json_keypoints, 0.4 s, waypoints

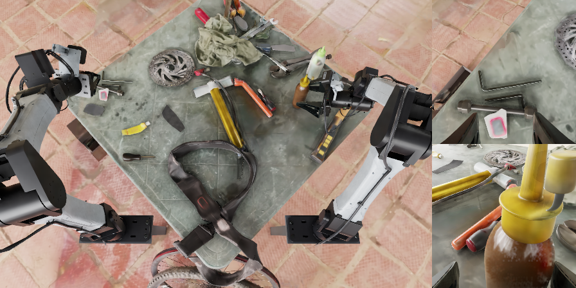R 411 -272 79, 29 92 -28, 95 -30 -1, 69. L 438 391 146, 72 -14 -68, -19 -98 0, 43. Camera -11 6 828, 32 0 -95, 0 -100 0
{"right": {"points": [376.8, -382.0, 112.6, 368.9, -258.6, 79.5, 453.9, -285.5, 79.0]}, "left": {"points": [351.4, 407.2, 227.5, 432.2, 359.8, 146.2, 443.9, 421.6, 146.1]}}

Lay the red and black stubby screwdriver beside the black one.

{"right": {"points": [378.9, -378.7, 302.5, 357.9, -272.3, 228.9, 456.7, -309.2, 223.1]}, "left": {"points": [351.3, 407.2, 227.5, 432.2, 359.5, 146.3, 444.1, 422.0, 146.3]}}
